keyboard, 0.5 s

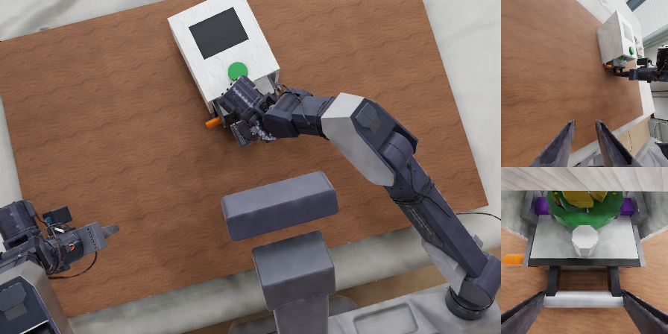R 16 1272 287, -11 97 23, 90 0 44, 82. L -261 1153 59, 52 78 34, 77 -60 20, 26. Camera 1342, 0 99 15, 100 0 0

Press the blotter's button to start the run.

R> a1 r1 w2 j1 z13
